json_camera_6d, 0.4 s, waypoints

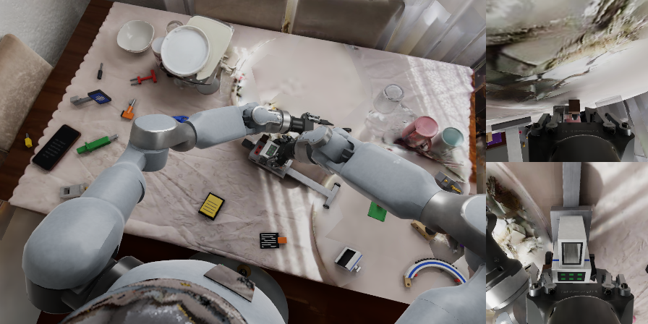R 74 -30 1004, -48 1 88, -52 80 -30, 66. L 305 -111 1094, 92 8 37, 5 -99 10, 35. Camera 1011, 0 -35 -94
{"right": {"position": [0.074, -0.030, 1.004], "rotation": [0.707, 0.597, 0.380, -0.517, 0.802, -0.298], "gripper": 0.066}, "left": {"position": [0.305, -0.111, 1.094], "rotation": [-0.381, 0.076, 0.922, 0.047, -0.994, 0.101], "gripper": 0.035}}

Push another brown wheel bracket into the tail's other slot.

{"right": {"position": [0.074, -0.030, 1.004], "rotation": [0.706, 0.597, 0.381, -0.517, 0.802, -0.298], "gripper": 0.024}, "left": {"position": [0.315, -0.111, 1.098], "rotation": [-0.378, 0.077, 0.922, 0.046, -0.994, 0.102], "gripper": 0.035}}
